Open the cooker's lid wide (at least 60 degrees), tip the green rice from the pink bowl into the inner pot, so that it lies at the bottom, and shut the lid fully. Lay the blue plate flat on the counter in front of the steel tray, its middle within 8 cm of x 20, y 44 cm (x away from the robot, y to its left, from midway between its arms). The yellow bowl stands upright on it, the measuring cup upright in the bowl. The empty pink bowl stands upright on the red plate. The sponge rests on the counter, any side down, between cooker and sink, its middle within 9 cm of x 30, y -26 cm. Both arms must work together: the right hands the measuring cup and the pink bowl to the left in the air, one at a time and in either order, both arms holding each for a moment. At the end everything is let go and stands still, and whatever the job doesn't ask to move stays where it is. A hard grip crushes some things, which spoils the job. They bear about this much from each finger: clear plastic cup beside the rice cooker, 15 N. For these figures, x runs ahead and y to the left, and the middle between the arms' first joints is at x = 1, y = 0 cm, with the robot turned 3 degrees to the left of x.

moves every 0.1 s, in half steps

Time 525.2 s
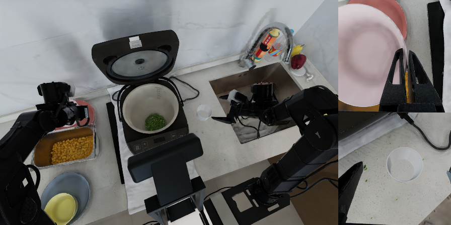C566 R552659327427559535541497591101 L407647321475584549596517520005

R518592498492502503500 L421566570501470503496
R511568494490502503500 L434572558501474503496
R507538494494502500500 L455578538499482502496
R503518497 L468582526500488500496
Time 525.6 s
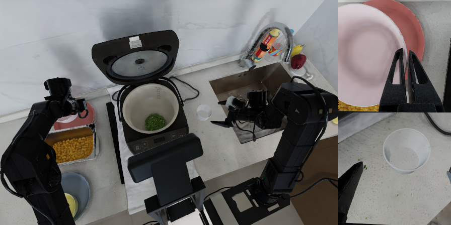C566 R554669327426559533541500591101 L396661331467583544592518535005

R501506498 L476580516500490500496
L479578515500492500496
L485562511499494502496
L489546506
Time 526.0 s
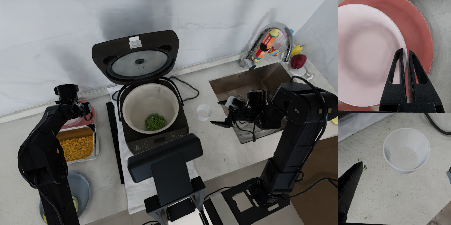C566 R554669327427559534541500591101 L393676333466584542591518538005

L492518503
L492500503
L495496502
L496498500
L496498500
L496498500
L496498500
